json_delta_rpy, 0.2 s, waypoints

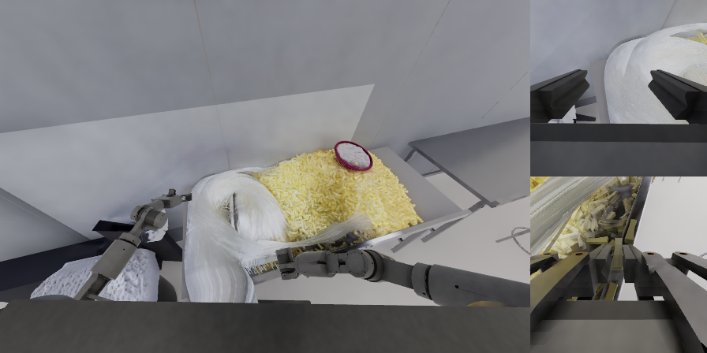R 436 -271 75, 43 -56 -71, -83 -56 -7, 14. L 699 469 248, 74 0 -67, 1 -100 1, 74. Base. Camera 109 3 1055, 67 1 -74, 1 -100 0

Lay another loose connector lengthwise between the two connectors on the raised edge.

{"right": {"position": {"x": 1.4, "y": 0.2, "z": -1.6}, "rotation": {"roll": -0.9, "pitch": -0.5, "yaw": -2.6}, "grip": 0.00}, "left": {"position": {"x": -0.3, "y": 0.2, "z": 0.1}, "rotation": {"roll": 0.1, "pitch": 0.0, "yaw": 0.0}}}
